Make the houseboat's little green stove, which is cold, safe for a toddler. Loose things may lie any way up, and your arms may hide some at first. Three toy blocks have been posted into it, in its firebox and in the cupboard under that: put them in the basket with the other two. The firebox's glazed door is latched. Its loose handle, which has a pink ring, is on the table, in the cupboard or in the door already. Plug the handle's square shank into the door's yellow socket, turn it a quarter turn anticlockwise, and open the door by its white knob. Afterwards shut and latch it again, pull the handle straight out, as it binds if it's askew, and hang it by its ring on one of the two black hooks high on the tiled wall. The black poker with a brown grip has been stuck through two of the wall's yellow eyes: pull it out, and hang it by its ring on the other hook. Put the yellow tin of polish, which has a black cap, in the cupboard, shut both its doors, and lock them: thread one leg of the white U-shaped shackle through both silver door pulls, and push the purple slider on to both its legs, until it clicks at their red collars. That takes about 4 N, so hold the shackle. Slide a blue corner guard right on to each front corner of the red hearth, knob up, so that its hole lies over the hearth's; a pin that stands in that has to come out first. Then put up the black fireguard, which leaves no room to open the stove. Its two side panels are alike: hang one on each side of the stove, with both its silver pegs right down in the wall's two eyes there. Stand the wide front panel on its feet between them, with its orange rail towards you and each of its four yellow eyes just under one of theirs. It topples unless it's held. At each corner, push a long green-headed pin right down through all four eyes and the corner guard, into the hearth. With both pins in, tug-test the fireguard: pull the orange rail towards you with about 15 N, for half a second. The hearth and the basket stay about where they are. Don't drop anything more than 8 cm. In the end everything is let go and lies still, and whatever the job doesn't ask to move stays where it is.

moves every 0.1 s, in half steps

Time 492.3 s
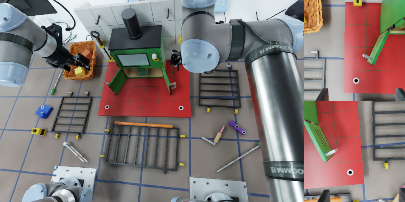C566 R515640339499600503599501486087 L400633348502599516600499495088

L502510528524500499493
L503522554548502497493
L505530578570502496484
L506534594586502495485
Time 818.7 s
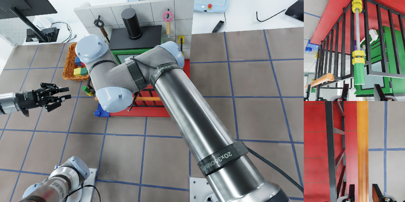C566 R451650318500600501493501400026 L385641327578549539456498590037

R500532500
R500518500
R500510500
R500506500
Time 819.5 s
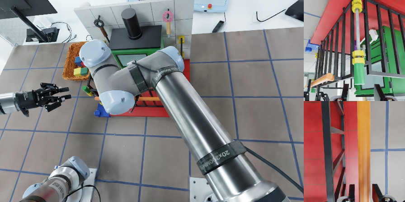C566 R451653318500600501493501400026 L385641327578549539456498590037

R500498500502500500474
R500498500502500500474
hold
R500496498500500500485
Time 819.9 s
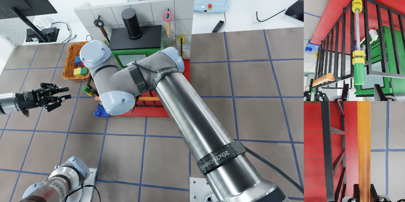C566 R451653318500600502493502400015 L385641327578549539456498590037

R500496500500500500485
R500498500500500500485
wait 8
R500500496
R500500492
R499500490
R499500486
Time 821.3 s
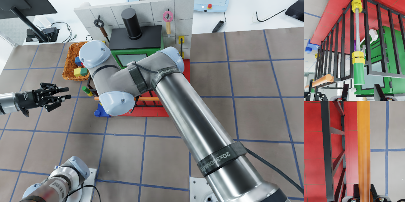C566 R451653318500600502493502400015 L385641327578549539456498590037

R499502488
R500502492
R500502494
R500502494
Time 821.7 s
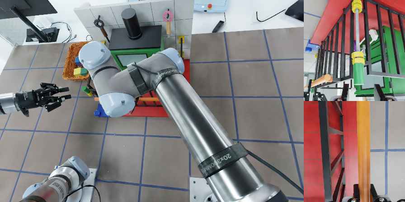C566 R451653317500600502493502400015 L385641327578549539456498590037

R498502494
R498500494
R498500494
R498500494
R500500494
R500500494
R500500494
R500500494
R498502494
R498502494
R498502500
R498502506
R498502506
R500502506
R500502504498500500515
R500500502498500500515
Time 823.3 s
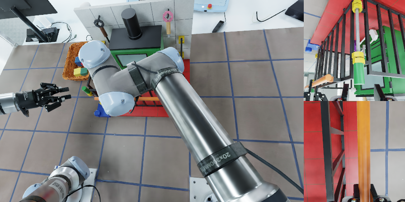C566 R451653318500600502493502400015 L385641327578549539456498590037

R500500500500500500515
R500500500500500500515
R500484500500500500510
R500466500
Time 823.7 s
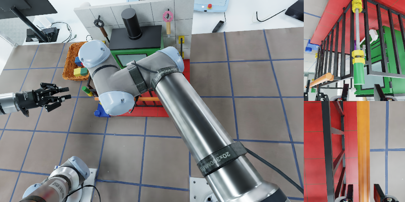C566 R451652318500600502493502400030 L385641327578549539456498590037

R500438498
R500416498
R500394498
R500378496
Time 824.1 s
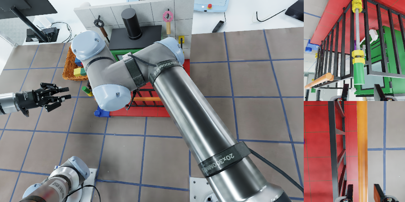C566 R451644318500600502493502400030 L385641327578549539456498590037

R500402496
R500430496
R500460496
R500478496
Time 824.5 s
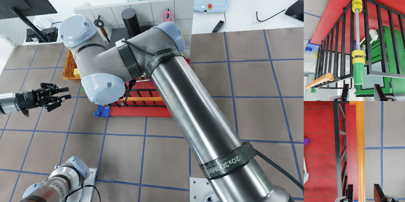C566 R451634318500600502493502400030 L385641327578549539456498590037

R500490498
hold
R500504500
R500508500
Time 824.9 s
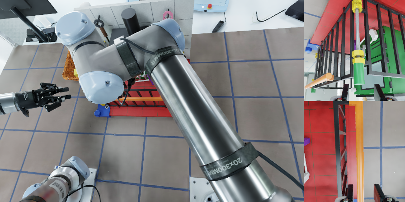C566 R451632318500600502493502400030 L385641327578549539456498590037

R500508500
R500508500
R500506500
hold
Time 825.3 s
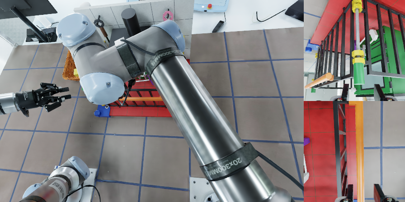C566 R451633318500600502493502400030 L385641327578549539456498590037

hold
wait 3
R500530502
R500562502
R500588502
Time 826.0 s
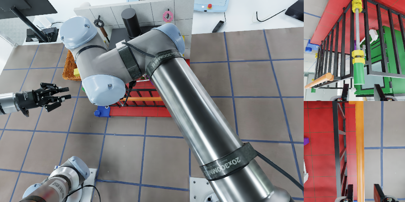C566 R451636318500600502493502400030 L385641327578549539456498590037

R500604502
R502600502
R502592504
R502572504
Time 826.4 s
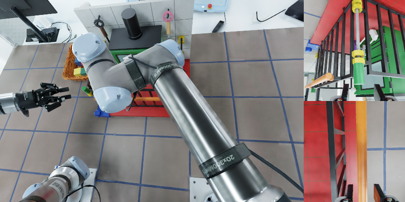C566 R451648318500600502493502400030 L385641327578549539456498590037

R502552502
R502532502
R500520502
R500512502
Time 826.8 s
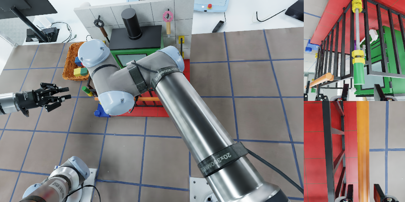C566 R451652318500600502493502400030 L385641327578549539456498590037

R500508502
R500506502
R502504500
hold
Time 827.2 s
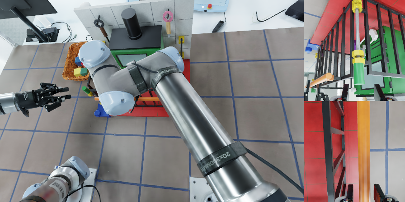C566 R451653318500600502493502400030 L385641327578549539456498590037

hold
hold
R500498500502498500470
R500498500502498500470
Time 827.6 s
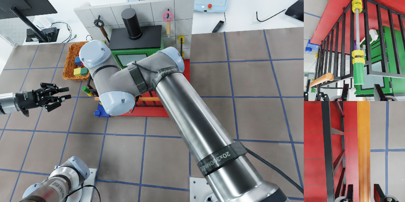C566 R451653318500600502493502400030 L385641327578549539456498590037

R500498500502498500470
hold
R498496500500500500483
R498498500500500500485
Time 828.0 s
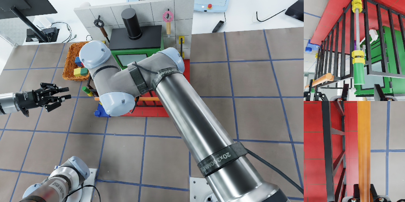C566 R451653318500600502494502400015 L385641327578549539456498590037

R498498500500500500485
R498498500500500500485
hold
hold
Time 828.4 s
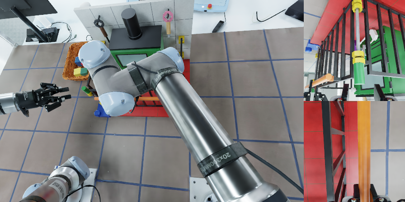C566 R451653318500600502494502400015 L385641327578549539456498590037

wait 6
R500502498
R500500494
R500500492
R499500490
R500500492
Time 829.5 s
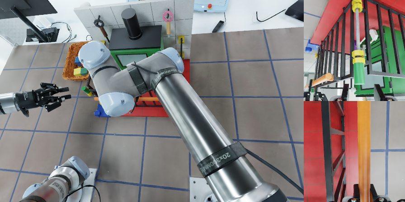C566 R451653318500600502493502400015 L385641327578549539456498590037

R500498492
R500498494
R500498494
R500498496
R500498496
R500498496
R500498496
R500498496
R500498496
R500498496
R500498496
R500498496
R500498496
R500498494
R500498494
R500498494
R500498494
R500498494
R500498494
R500498494
R500498494
R500498494
R500498494
R500498494
R500498494
R500498494
R500498494
R500498494
R500498494
R500498496
R500498496
R500498496
R500498496
R500498496
R500498496
R500498496
R500498496
R500498496
R500498496
R500498496
R500498496
R500498496
R500498496
R500498496
R500498496
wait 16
R500498500
R500498504
R500498504
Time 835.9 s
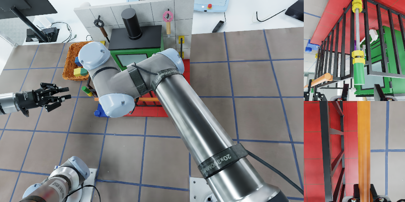C566 R451653318500600503493503400015 L385641327578549539456498590037

R500498504
R500498504500500502515
R500498502500500502515
R500498500500500500515
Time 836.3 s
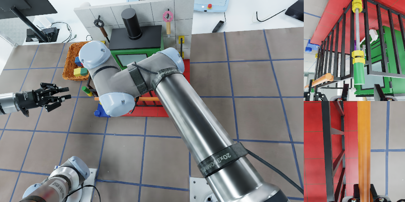C566 R451653318500600502493502400017 L385641327578549539456498590037

R500498500500500500515
R500480500500500500510
R500462500
R500436498
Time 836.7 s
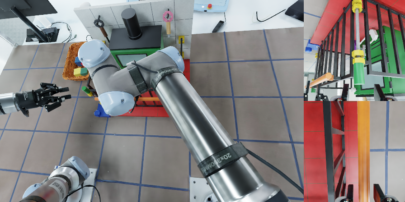C566 R451651318500600502493502400029 L385641327578549539456498590037

R500416498
R500394496
R500378496
R500402496
